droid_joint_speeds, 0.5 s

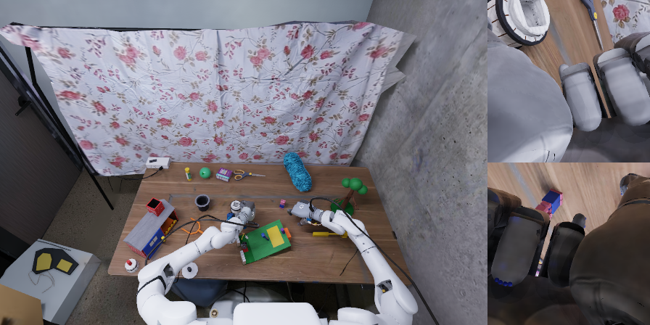R joints -36 -54 -24 -95 -50 36 23, 563 -214 88, 21 -9 -97, -84 -52 -13, 49, tips -62 -139 231, -60 -199 232, -26 -142 131, -7 -150 124, 12 -154 121. L joints 16 42 66 -103 106 -13 -25, 630 79 81, 74 48 -48, 56 -82 5, 83, tips -64 119 228, -66 217 226, -20 146 129, -1 149 124, 18 153 119. Camera -65 66 1251, 66 -1 -75, 0 -100 0

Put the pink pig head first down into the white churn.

[0.17, 0.06, -0.21, -0.09, -0.72, 0.03, -0.24, 0.48, 0.000, 0.000, 0.000, 0.000, 0.000, 0.000, 0.000, 0.000, 0.000, 0.000, 0.000, 0.000, 0.000, 0.000, 0.000, 0.00, 0.00, 0.00, 0.00, 0.00, 0.00, 0.00, 0.11, 0.000, 0.000, 0.000, 0.000, 0.000, 0.000, 0.000, 0.000, 0.000, 0.000, 0.000, 0.000, 0.000, 0.000, 0.000]
